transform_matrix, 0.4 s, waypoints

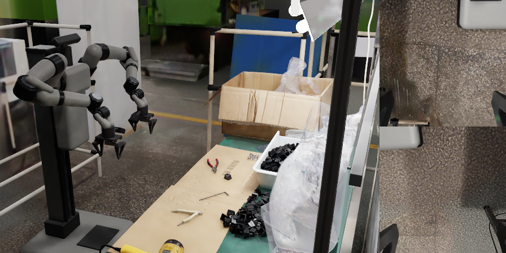R 356 -198 102, 1 -3 -100, 100 -4 1, 89. L 337 170 87, -2 -1 -100, -100 1 2, 89. Base. Camera 1273 -1676 860, -32 88 -34, 94 34 0
right matrix: 0.041 0.999 0.013 0.356 0.999 -0.040 -0.032 -0.198 -0.031 0.015 -0.999 0.102; gripper: 0.089
left matrix: -0.011 -1.000 -0.016 0.337 -1.000 0.011 -0.013 0.170 0.013 0.016 -1.000 0.087; gripper: 0.089
base: 0.000 0.000 0.000

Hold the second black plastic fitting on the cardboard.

base: 0.019 -0.006 0.000
